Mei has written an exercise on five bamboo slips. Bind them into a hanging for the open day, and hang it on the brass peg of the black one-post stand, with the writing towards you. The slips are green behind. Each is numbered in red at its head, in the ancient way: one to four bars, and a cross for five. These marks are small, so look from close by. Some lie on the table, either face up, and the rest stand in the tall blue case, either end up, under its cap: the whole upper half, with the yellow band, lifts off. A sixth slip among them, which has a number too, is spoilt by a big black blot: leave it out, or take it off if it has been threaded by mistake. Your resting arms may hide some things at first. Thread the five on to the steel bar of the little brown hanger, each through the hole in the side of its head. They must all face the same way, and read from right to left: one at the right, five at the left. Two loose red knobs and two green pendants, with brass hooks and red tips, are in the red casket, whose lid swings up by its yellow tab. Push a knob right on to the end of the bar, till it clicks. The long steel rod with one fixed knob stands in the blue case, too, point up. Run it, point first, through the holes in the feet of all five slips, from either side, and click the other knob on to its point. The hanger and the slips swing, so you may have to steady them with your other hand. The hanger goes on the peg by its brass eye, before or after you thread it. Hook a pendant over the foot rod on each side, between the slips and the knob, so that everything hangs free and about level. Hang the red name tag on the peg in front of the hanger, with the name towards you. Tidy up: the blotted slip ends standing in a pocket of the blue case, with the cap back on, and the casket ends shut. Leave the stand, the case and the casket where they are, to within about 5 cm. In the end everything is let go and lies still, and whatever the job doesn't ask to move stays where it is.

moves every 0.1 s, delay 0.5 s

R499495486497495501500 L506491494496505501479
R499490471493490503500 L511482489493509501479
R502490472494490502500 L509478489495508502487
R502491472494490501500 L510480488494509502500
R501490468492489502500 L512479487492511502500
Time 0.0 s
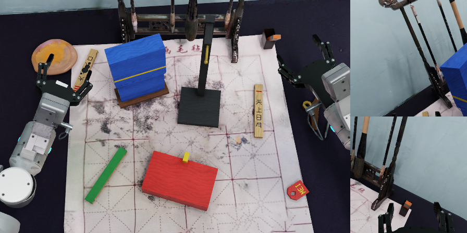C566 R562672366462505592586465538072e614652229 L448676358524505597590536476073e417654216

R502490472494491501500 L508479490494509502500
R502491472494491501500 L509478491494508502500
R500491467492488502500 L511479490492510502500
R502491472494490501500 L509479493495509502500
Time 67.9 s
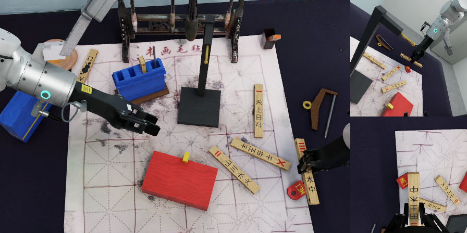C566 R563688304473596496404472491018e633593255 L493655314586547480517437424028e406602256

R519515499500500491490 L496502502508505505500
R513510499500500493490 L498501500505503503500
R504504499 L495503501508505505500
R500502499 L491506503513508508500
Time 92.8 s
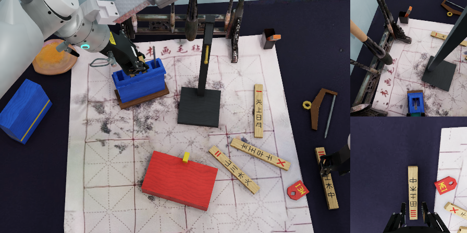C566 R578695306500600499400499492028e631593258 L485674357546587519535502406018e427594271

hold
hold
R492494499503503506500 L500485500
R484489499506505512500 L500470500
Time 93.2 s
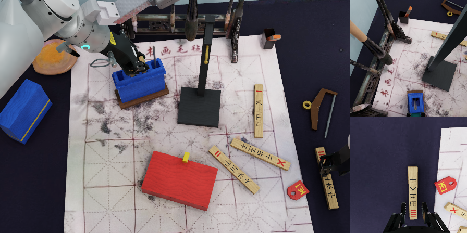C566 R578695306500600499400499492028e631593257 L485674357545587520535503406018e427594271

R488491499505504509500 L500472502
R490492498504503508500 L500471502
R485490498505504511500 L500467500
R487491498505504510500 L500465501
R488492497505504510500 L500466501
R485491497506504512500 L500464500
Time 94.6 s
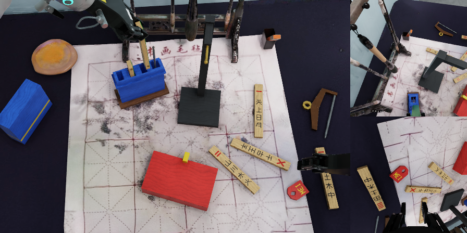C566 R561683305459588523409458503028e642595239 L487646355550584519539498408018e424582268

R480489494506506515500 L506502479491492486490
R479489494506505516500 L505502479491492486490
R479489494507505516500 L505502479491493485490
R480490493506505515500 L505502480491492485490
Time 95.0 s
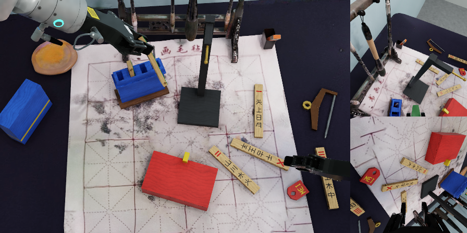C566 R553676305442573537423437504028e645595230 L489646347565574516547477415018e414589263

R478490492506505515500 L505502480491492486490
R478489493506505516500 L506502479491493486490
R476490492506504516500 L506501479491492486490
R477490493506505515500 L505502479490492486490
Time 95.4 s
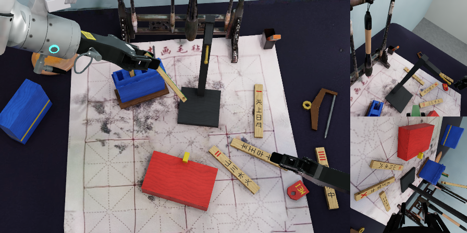C566 R544670305431552550441420502028e646596227 L493646339578560516549456425018e407596257

R477491492506504515500 L505502479491493486490
R476490492506504516500 L505502480491492486490e489517478
R476491493506505516500 L506502479491492486490e490516478
R475490493506504516500e482537520 L506502479491492485490
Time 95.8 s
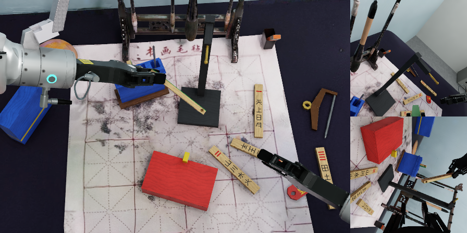C566 R536663304426529561462408496028e644599231 L496646332587544519546437437018e400603249

R476491493506504515500e480539515 L505502480491493486490
R485496495503503509500 L503503486494496492490
R486497495502502508500 L503502488495496493490
R488493498504503510500 L503500489495495492490
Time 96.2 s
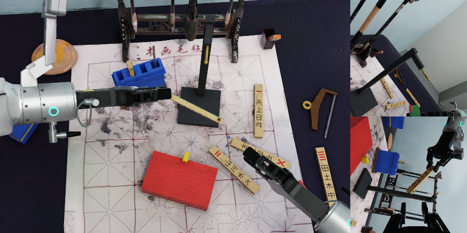C566 R528656302428504569484402488028e640607241 L498645324593528526537421451018e396608241

R486495497503502509500 L503502488494496493490
R490497498502502506500 L502501491496498494490
R494499498501501503500 L502501492497498495490
R498501498 L502501492496497495490
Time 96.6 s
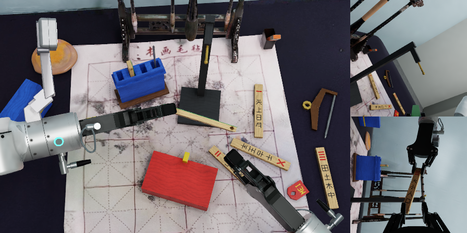C566 R521652301433485573500402481028e633619247 L500646318594515532527411462018e393612234

L502501491496497495490
L502501491496497495490
L502501492496497494490
L501501493497498496490
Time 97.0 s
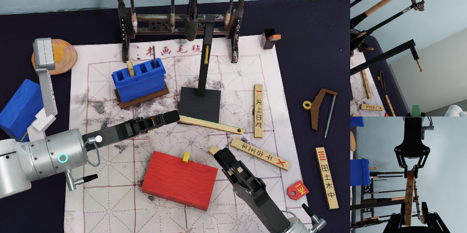C566 R517649300437475574510403476028e628626248 L501646315593507536520407468018e392613231

L500501496e500506494
Le500505496
hold
hold
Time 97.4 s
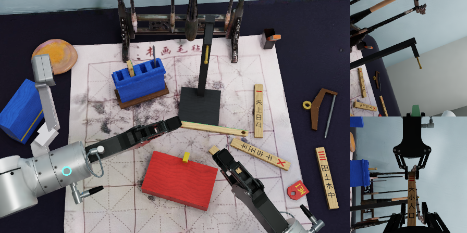C566 R517649300437475574510404476028e628627248 L502646312591502540514404474018e392614229

hold
R495498507
R492497513
R491495514501499500500
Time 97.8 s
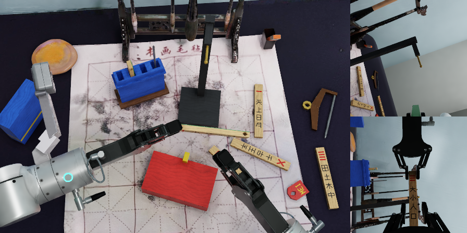C566 R517650300437475574510403476028e628627249 L503646311591501542512404476018e391616228

R492496511
R494497509
R495497507
R495497506
R495497506500499499500
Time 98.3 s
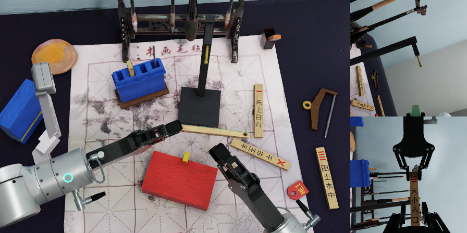C566 R515649303437475574510403476028e627627250 L503646311591501541512404476018e391616227

R495497506
R495497506
R496498504
R498499502
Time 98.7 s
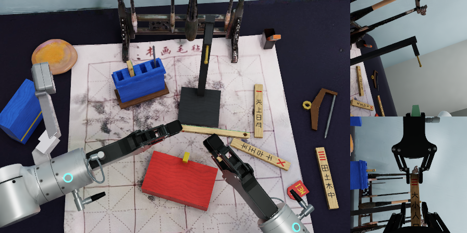C566 R513648306437475574510403476028e625627252 L503646311591501541512404476018e391616227

hold
R499500501500500500472
R499500501500500500472
R499501501500500500483
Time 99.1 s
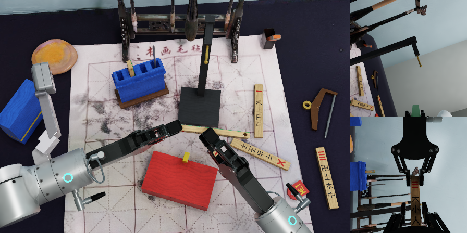C566 R511648308436476573509403476028e624627253 L503646311591501541512404476018e391616227

R500501501500500500483
R500501501500500500483
hold
hold
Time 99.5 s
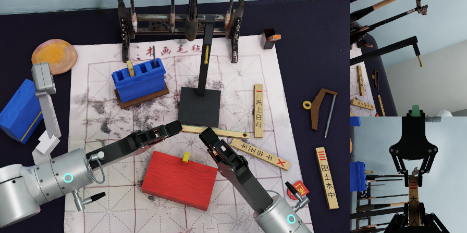C566 R511647308436475573510403476018e624627253 L503646311591501541512404476018e391616227

hold
hold
L501500500500500500514
L501500500500500500511
L501500499500500500509
R499499498
R499499498
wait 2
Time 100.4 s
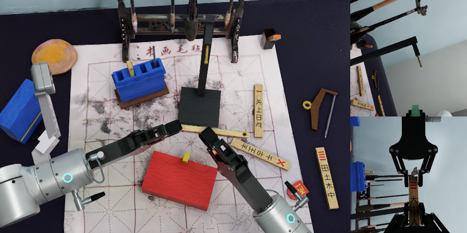C566 R511647309437475573510404476017e624627254 L503646311591501541512404476023e391616227

hold
L485503495500501501512
L472505489501501502512
L472506491500500502507
R507506507495503505490 L489518497500505508500
R513512514490506510490 L502529502502510514500
R516515516488508511490 L506530507503511515500
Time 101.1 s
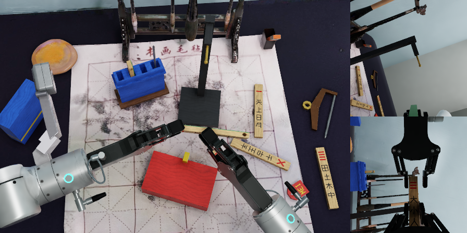C566 R511648309437475573510403476017e624627253 L502645310591500541511404476030e391615227

R516515516487508512490 L507530507503511514500
R516516516487508512490 L508530507503511515500
R516516516488508512490 L508530508503511515500
R515515516488508512490 L508529508504511515500e516510524
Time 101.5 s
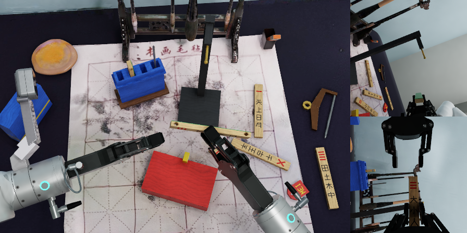C566 R513649310440476576514403480017e624629252 L495651307593508535518405474039e390613224

R516515516488508511490 L508530507503511515500e517509524
R516514516488508512490 L508529507503511514500
R516514516488509512490 L508530508503511515500
R516514516488509512490 L508530507503511515500
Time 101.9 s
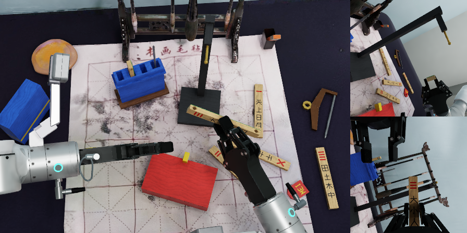C566 R519655317453483587529404497017e623634249 L498665309594528520534412466039e394615233

R516515516488508512490 L508530507503511515500
R516514516489508511490 L505516504501507508500
R516514516488508511490 L503503502
R516514516488508512490 L499501502
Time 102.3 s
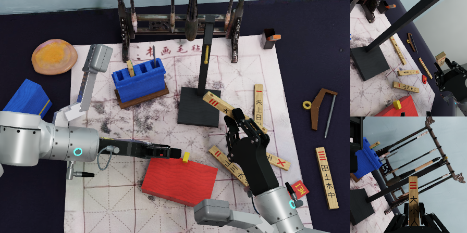C566 R526662324466493594545411510017e621638245 L501678311587549507546423456039e400618244

R516514517489508512490
R516515517488508512490
R516514516488509512490
R516512516489509512490e495507495
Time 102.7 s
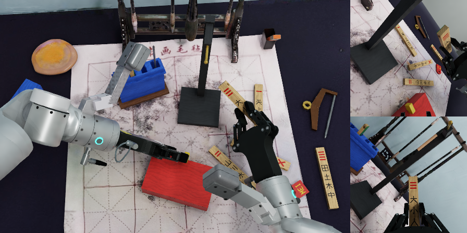C566 R532668331478506597561423519017e620640243 L503687313579561498551432448039e408618252

R516513516488508512490
R517515516488508512490
R517514517489509511490
R517514517488509511490
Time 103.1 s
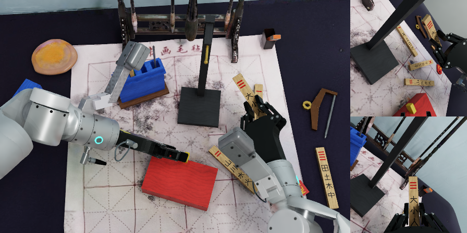C566 R539675337487522597575439524017e619642242 L503687313579561498551432448039e408618253

R516513517488508512490
R517511518489509512490
R517511518489509512490
R510505512494505507490
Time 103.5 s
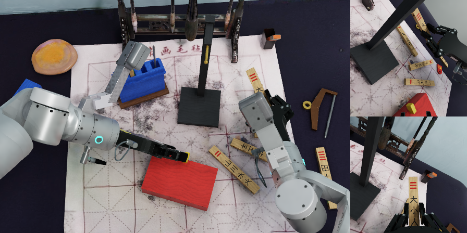C566 R545682344493538592587457524017e617644241 L503687313579561498552432448039e408618253

R510504511495504505490
R509508511493505507490
R512505513494506507490
R506502508496503504490
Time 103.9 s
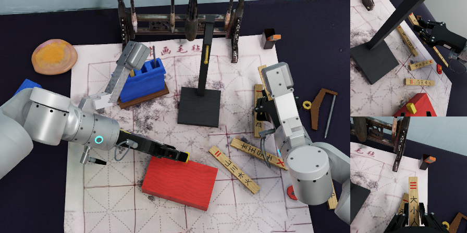C566 R551689350496554584595477520017e615645243 L503687313579561498552432448039e408618253

R505501507497503503490
R505502507497503504490
R506502507497503504490
R506502506497503504490
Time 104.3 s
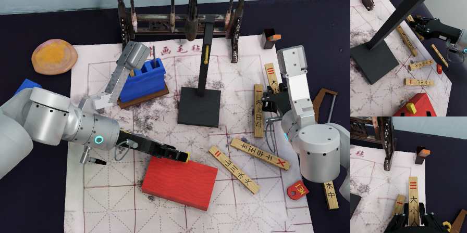C566 R555693354496562578598488515017e613646244 L503687313579561498552432448039e408618253

R505502506497502504490
R505502507497502503490
R505501506497503502490
R502499504
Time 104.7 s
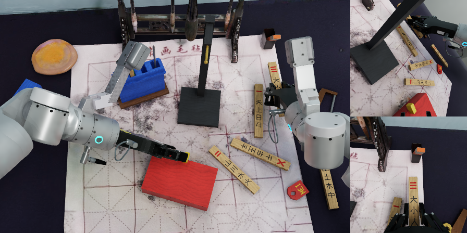C566 R556694356496566575599494511017e612646246 L503687313579561498552432448039e408618253

R501498503
R501498502
R501498502
R501498502
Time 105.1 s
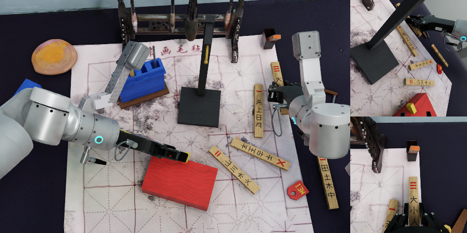C566 R558696357495570571600499509017e611646247 L503687313579561498552432448039e408618253

R501498502
R501499502
hold
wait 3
R500504500
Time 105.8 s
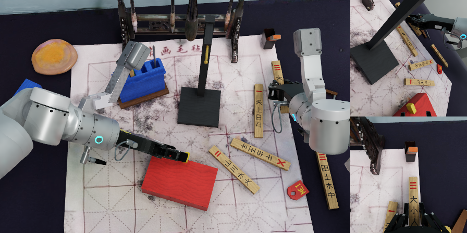C566 R558696358495570571600499507017e610646247 L503687313579561498552432448039e408618253

R500508500
R500510500500499501490
R500510499
R503509498
R502509498
R501509499
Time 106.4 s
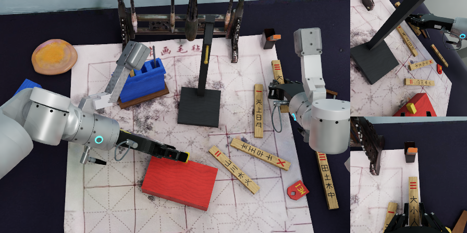C566 R559697359495570571600500507017e610646248 L503687313579561498552432448039e408618253

R501507499
R500504498
R500502498
R500502499499500499514
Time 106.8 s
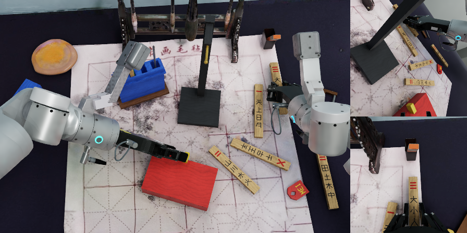C566 R558699359494570571600501508017e610646247 L503687313579561498552432448039e408618253

R500502499499500499512
R500501499500500500510
hold
hold
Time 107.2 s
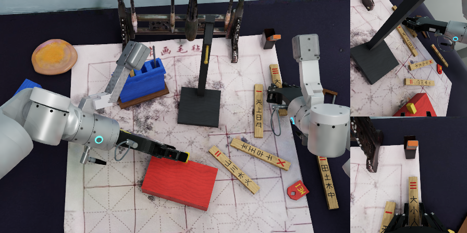C566 R559701359494570571600501508017e610646247 L503687313579561498552432448039e408618253

hold
hold
hold
hold
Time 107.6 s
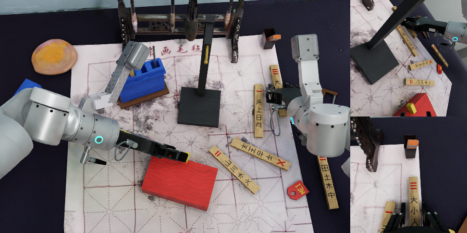C566 R559701359494570571600500508028e610646247 L503687313579561498552432448039e408619253

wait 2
R501490489499499499500 L509507499
R502480478498497499500 L518514499
R502481485 L516512498
R506490493496493497500 L513511498
R506495494492488494500 L514512500
R510492500493487493500 L510499496502503499500
R509494502493486493500 L502483494505506498500
R511495503493487493500 L497475493506508496500
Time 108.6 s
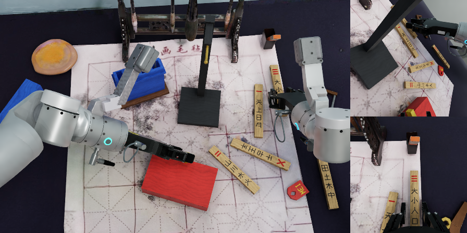C566 R559697353493572569599500510028e614645245 L507690313579562498552432448039e410620254

R510494504493487493500 L496476493506508496500
R510494504493486493500 L495478491506507497500
R510494504493486493500e507466522 L495477489506507497500
R511494503493487493500e505464523 L495479487506508497500
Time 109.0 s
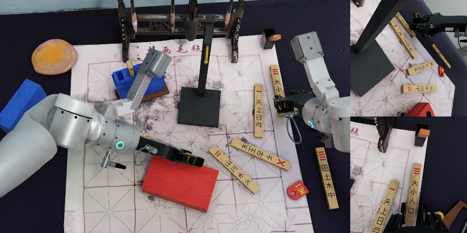C566 R561696350487580559596494529028e618639248 L511691312579561497550433445039e412621256

R512493504493487492500 L494480486506508496500
R511494504493487493500 L493482483506508496500
R509494504493486493500 L493484482506508497500
R509494505493486493500 L493487480506508497500
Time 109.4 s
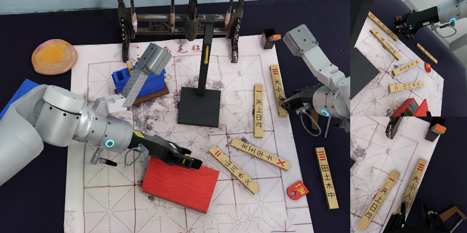C566 R563696349483588545586491549028e620630255 L510682308581558493540436434039e408617254

R508493505493486493500 L492489479506508496500e488499486
R508494504493486493500e484468522 L491492478506508496500e488500485
R507494504493486493500e481471521 L491494478506507496500
R509493505494486492500 L492497477505507497500
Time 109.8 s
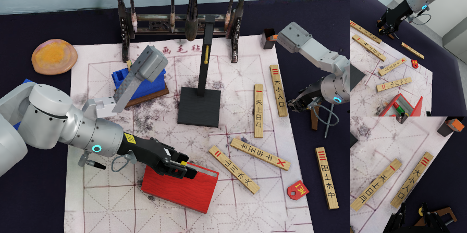C566 R567696348484594530573490567028e620617263 L507674302582555487528441424040e404613251

R506494505494487493500 L492500479504507497500
R504496504496492495500 L495501486503505498500
R504496504497492496500 L495502489503503498500
R504497502495491496500 L496502489503503498500
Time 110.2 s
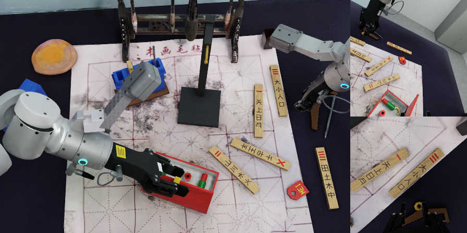C566 R570696347488598515556494582028e615606271 L504670293583553483516448416040e400612246

R504496503496492495500 L496502489501503499500
R501497503498495497500 L498501493
R499497503 L498501494501502499500
R500497503 L497502493502502499500
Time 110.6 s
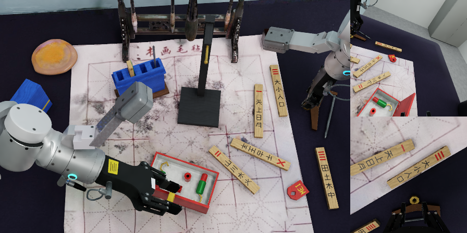C566 R572695347495600505542497591028e607601277 L502670286583551479507453412040e397611242

R499498502 L497502492502502499500
R499498502 L497502492502502499500
R500498502 L498501494
R500498502 L499501497
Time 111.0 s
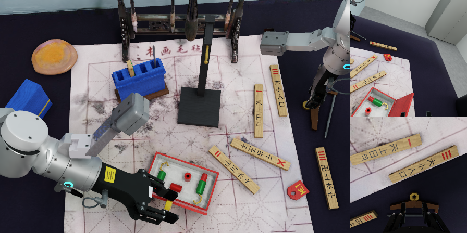C566 R574695347499600499534501594028e602599279 L501670283583551477503455411040e396611240

R499498502
R499498502
R499498502
R499498502
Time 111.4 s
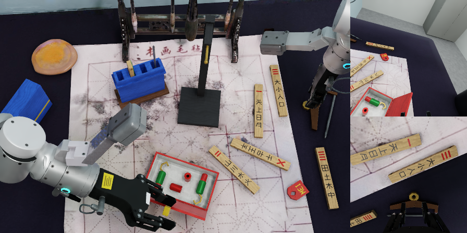C566 R574695347499600499533501594028e602599279 L500671280583551476500458409040e395611239

R499498502
R500498502
R500498501
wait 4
L490493505
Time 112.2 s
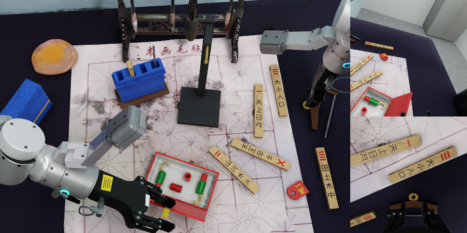C566 R574695348499600500533501594028e602599279 L500671280583550476499458409040e395611238

L481486511
L478486518504504501491
L480488518508508502491
L490493518510511503504
L498498516512514503508
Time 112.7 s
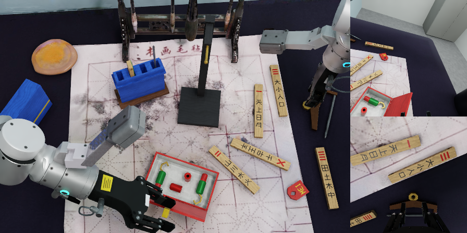C566 R573694348499600500533500594028e602599279 L499671280583550475499457410040e395610238

L502500514512515503506
L502502514512514504500
L503502514512514504491
L503501513512514503491e515485521
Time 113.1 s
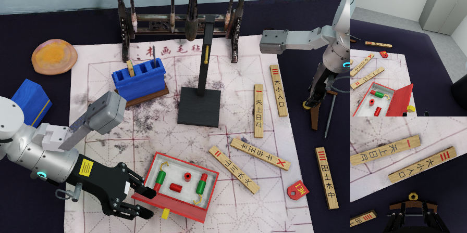C566 R574694348499600500533500594028e602599279 L491667284579554471492463407033e395608239

L503502513512514503494e515482520
L501503514512514504500
L502503513512515504500
L503504512512515504500
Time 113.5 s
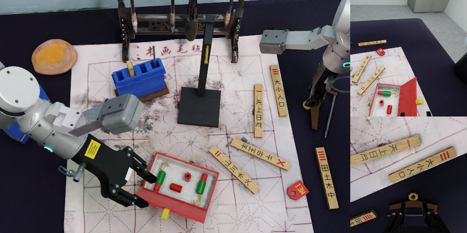C566 R574694348499600500533500594028e602599279 L490668289569564466473478406038e400606248

L504504511512514504500e516482515
L504504511512514503500e516478514
L502504511512515504500
L502504510512514504500
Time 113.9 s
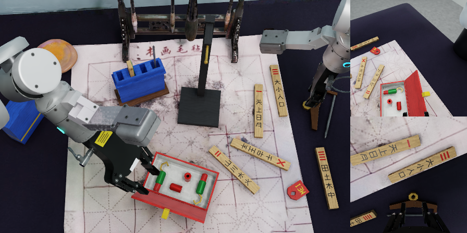C566 R574694348499600500533500594028e602599279 L491670294558573464454492411031e405601255

L504504507512514504500
L505504505512515504500e514480508
L506504503511515503500e514477508
L502504504512515504500
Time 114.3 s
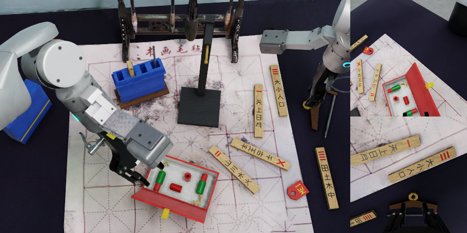C566 R574694348499600500533500594028e602599279 L491672298545582466436504423031e411595261

L502504503512515504500
L504504501512515504500
L505504500512514504500e510483503
L506504499511515503500e510483503
